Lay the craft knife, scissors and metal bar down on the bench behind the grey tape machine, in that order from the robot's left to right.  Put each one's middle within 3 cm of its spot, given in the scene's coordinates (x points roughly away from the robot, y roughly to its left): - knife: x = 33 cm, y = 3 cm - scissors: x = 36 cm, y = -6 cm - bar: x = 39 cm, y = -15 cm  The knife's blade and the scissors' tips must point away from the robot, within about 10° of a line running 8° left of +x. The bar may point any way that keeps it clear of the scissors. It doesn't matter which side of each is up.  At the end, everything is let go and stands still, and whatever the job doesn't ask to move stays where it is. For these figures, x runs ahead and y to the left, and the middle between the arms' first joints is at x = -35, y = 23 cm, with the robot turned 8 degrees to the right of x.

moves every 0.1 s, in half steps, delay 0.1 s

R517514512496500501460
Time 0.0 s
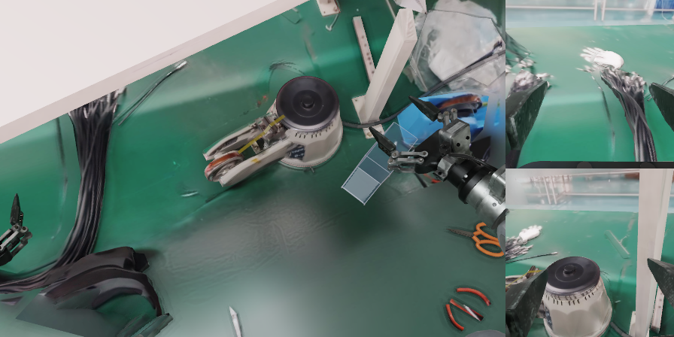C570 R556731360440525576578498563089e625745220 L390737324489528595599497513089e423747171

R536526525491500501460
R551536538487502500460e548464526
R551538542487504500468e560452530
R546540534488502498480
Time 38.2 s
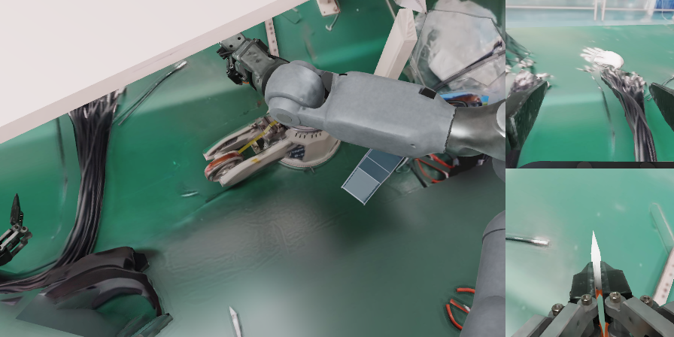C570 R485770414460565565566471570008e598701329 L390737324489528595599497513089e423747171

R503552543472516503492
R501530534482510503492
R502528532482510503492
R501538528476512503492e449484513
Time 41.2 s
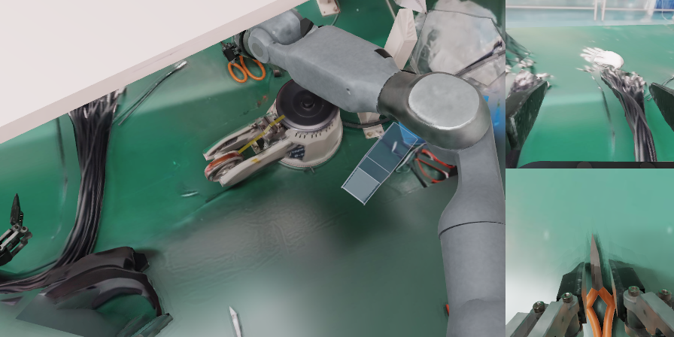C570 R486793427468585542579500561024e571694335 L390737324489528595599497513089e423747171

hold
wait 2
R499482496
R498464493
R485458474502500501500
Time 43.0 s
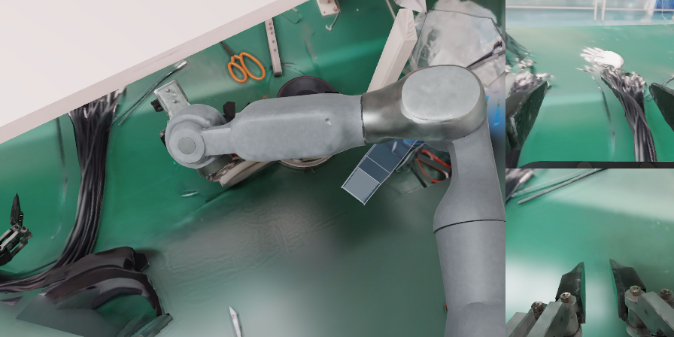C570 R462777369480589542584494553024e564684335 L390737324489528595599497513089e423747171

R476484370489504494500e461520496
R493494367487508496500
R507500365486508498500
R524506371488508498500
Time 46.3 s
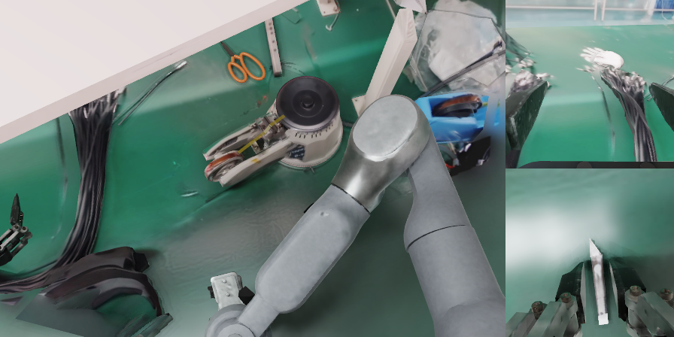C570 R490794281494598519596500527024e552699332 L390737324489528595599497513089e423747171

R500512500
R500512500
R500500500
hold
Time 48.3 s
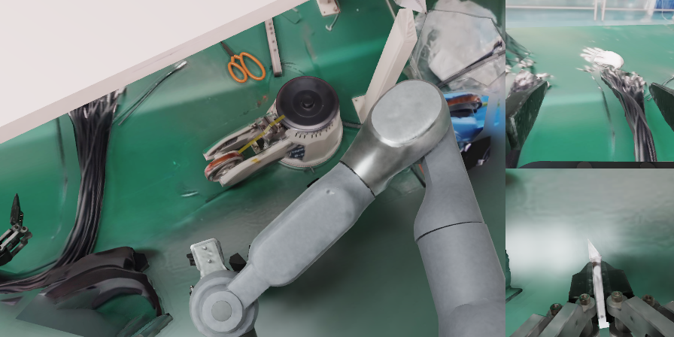C570 R478783301488596525593502537009e556690334 L390737324489528595599497513089e423747171

R432472623511494504491
R436476622509494503491
R440480625509494503491
R447484628510494501491e502506501
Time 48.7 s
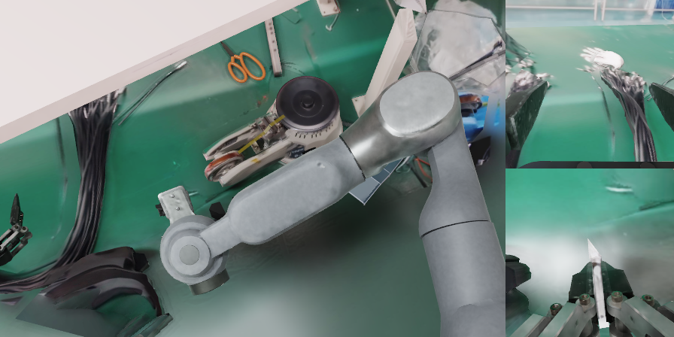C570 R466779321484594530590502543009e558686335 L390737324489528595599497513089e423747171

R457490631510494501491e508516501
R464500627507496504491
R481508633507496504491
R497514638508494503491
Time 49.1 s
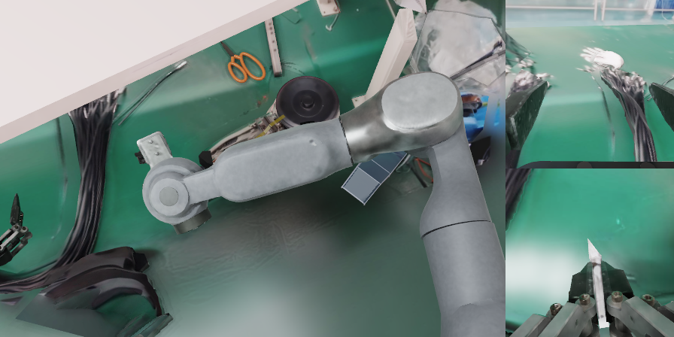C570 R456778350479591535586501550010e560688335 L390737324489528595599497513089e423747171

R518522637508494503491e535522503
R532528633508494503491e540526501
R544532622503496503491
R552528618504494501491
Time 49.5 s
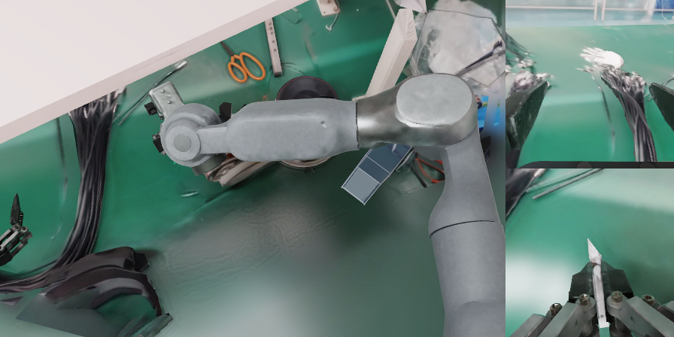C570 R459782376474589538583501556010e566690335 L390737324489528595599497513089e423747171

R556522611503494499491
R557520601499496497491
R551514588498498499491
R549510581499498497491
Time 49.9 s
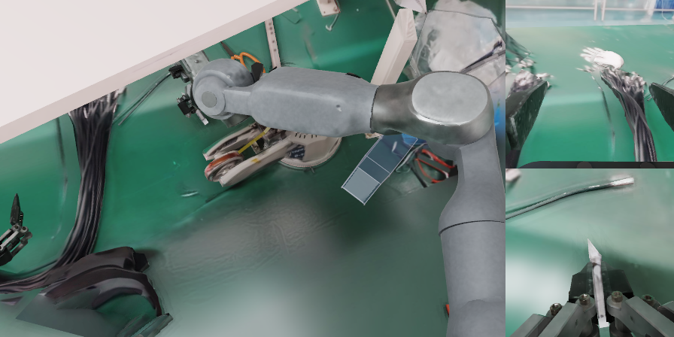C570 R469786396472589536579501561010e570690335 L390737324489528595599497513089e423747171

R537518561497498497491e487476502
R528524549e478474501
R517530531
R510536514503498497491
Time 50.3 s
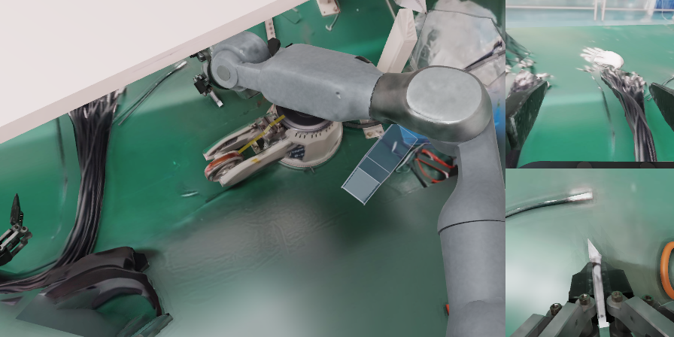C570 R475791405473590534579501561010e568688335 L390737324489528595599497513089e423747171

R502524501
R503514497e492494499
R503508497e494490500
R503506497
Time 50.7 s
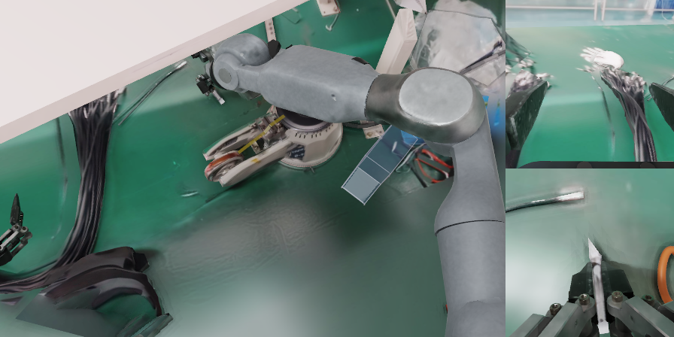C570 R474793406472590535578500562010e567688335 L390737324489528595599497513089e423747171

hold
hold
hold
R501502498498500499517
R501502498498500499517
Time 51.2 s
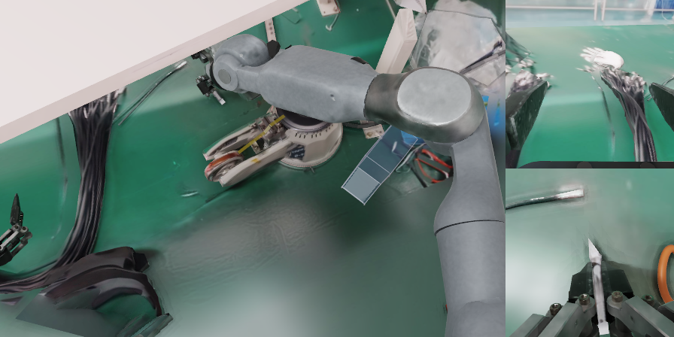C570 R475794405473590534578500562010e567688335 L390737324489528595599497513089e423747171

R499500502500500500514
R497498501499500502506
hold
hold
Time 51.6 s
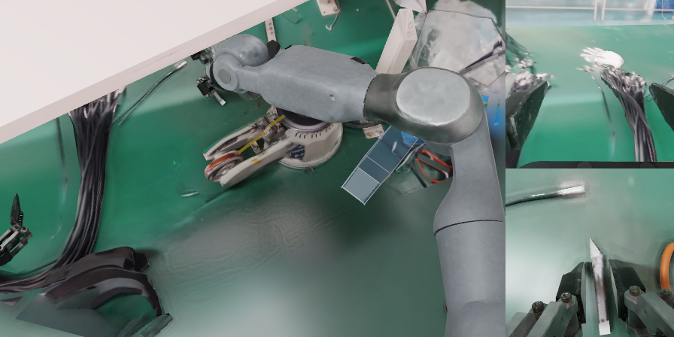C570 R475794405473590534578500563024e567687335 L390737324489528595599497513089e423747171

hold
R500480500
R500462500502500501500
R499454497508500503500
R497458489511500506500e525458500
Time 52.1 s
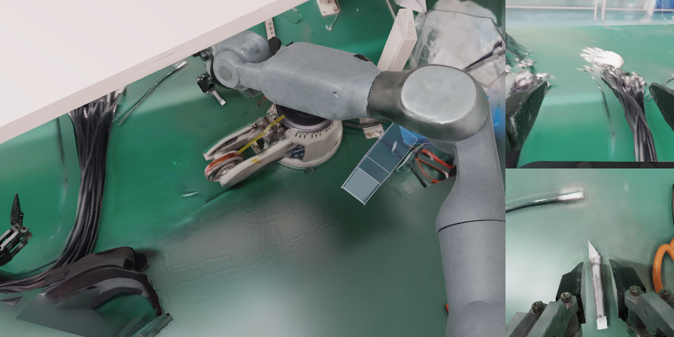C570 R475790405473590535578500562024e568685335 L390737324489528595599497513089e423747171

R497462478514500509500e532458498
R503460478519500506500
R503460472516500508500
R497458470515498507500
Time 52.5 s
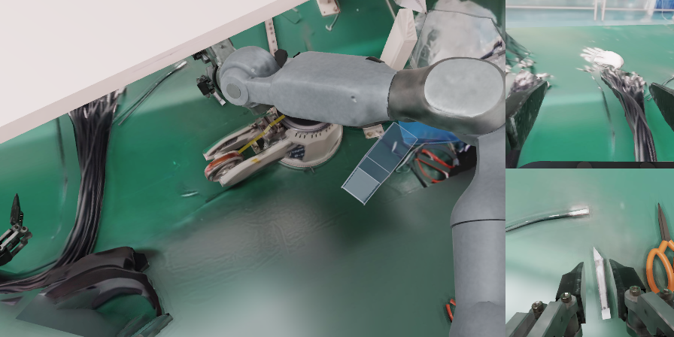C570 R475780402468582547579497561024e575679335 L390737324489528595599497513089e423747171

R497458476513498506500
R495458477513500506500
R497462482511500506500
R494466481509498505500
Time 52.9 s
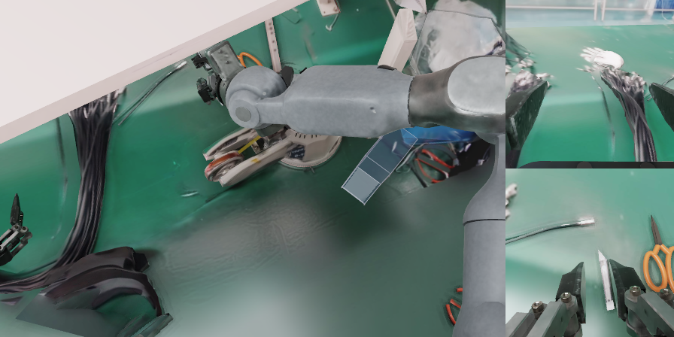C570 R474773398464576554580494560024e580676334 L390737324489528595599497513089e423747171

R498478493
R497490495
R500496500
hold
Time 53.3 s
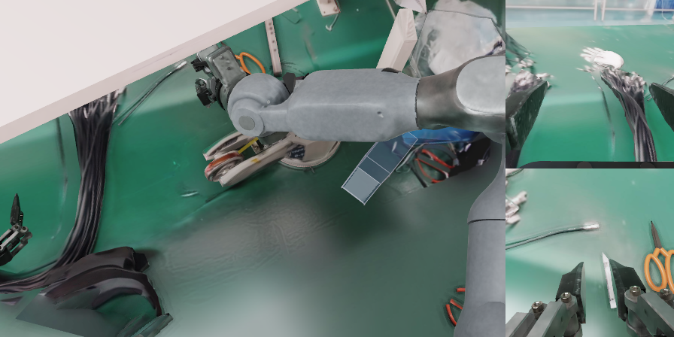C570 R474770397463575556579494560024e582676334 L390737324489528595599497513089e423747171

hold
hold
hold
hold
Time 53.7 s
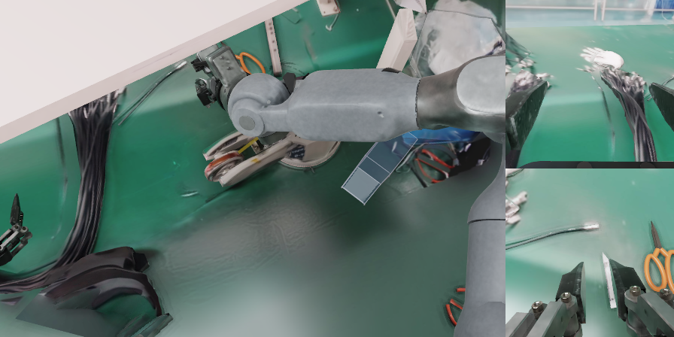C570 R474770397463575556579494561024e582675334 L390737324489528595599497513089e423747171

hold
hold
hold
hold
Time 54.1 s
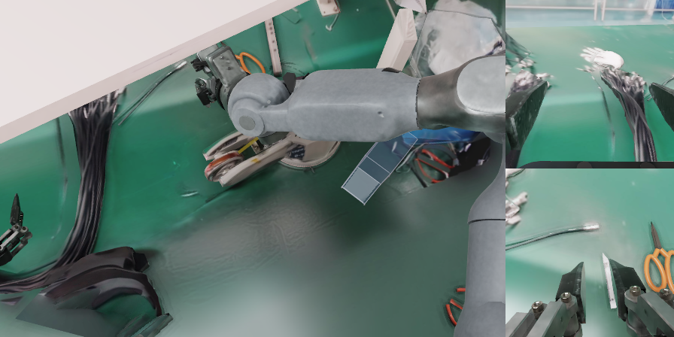C570 R474770397463575556579494560024e582675334 L390737324489528595599497513089e423747171

hold
hold
hold
hold
